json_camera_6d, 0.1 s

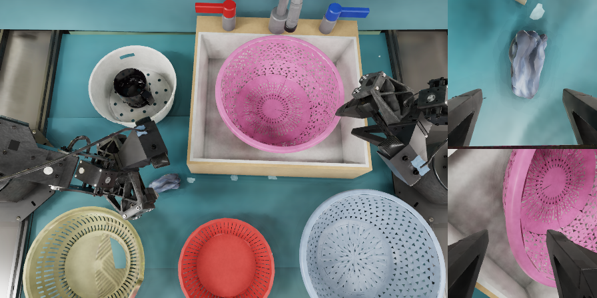R 234 -51 560, -49 5 87, -69 -64 -35, 46. L -149 60 606, 34 16 93, 44 85 -30, 64. Camera 677, 0 -28 -96
{"right": {"position": [0.234, -0.051, 0.560], "rotation": [-0.537, 0.767, -0.351, -0.686, -0.640, -0.347], "gripper": 0.046}, "left": {"position": [-0.149, 0.060, 0.606], "rotation": [0.832, -0.508, -0.223, 0.436, 0.847, -0.303], "gripper": 0.064}}

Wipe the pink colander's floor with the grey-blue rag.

{"right": {"position": [0.234, -0.059, 0.560], "rotation": [-0.519, 0.796, -0.311, -0.716, -0.604, -0.351], "gripper": 0.046}, "left": {"position": [-0.143, 0.064, 0.606], "rotation": [0.834, -0.515, -0.199, 0.453, 0.844, -0.288], "gripper": 0.064}}
